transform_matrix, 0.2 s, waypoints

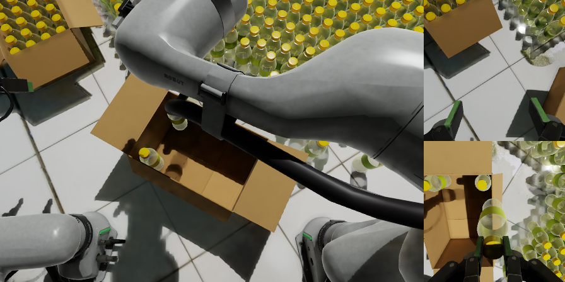R 386 41 384, 2 -1 -100, 90 -44 2, 30. L 343 445 370, 44 -2 -90, 3 -100 4, 90. Camera 57 -47 925, 28 3 -96, 2 -100 -3
right matrix: 0.437 0.899 0.023 0.386 0.900 -0.437 -0.005 0.041 0.005 0.023 -1.000 0.384; gripper: 0.030
left matrix: 0.897 0.034 0.440 0.343 0.047 -0.999 -0.019 0.445 0.439 0.038 -0.898 0.370; gripper: 0.090

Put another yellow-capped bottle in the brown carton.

right matrix: 0.444 0.896 -0.003 0.325 0.896 -0.444 0.000 0.099 -0.002 -0.003 -1.000 0.392; gripper: 0.000
